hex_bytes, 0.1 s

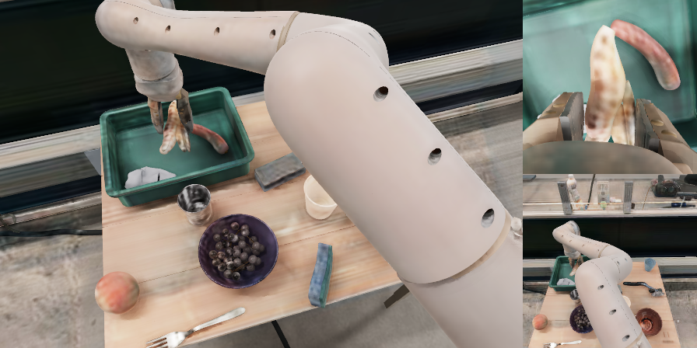R -202 616 545, -2 100 1, 99 1 11, 56. Camera 736, 0 83 56, 100 0 0

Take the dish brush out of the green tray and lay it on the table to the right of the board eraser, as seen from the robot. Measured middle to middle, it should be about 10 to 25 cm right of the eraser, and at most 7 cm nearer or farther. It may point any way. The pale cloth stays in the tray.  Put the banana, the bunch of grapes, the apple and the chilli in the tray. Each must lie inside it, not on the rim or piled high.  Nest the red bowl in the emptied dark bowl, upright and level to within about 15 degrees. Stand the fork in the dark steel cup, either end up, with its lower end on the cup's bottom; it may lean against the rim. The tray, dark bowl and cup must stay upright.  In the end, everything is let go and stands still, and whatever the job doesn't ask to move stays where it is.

8627BE87E8018077F9E69
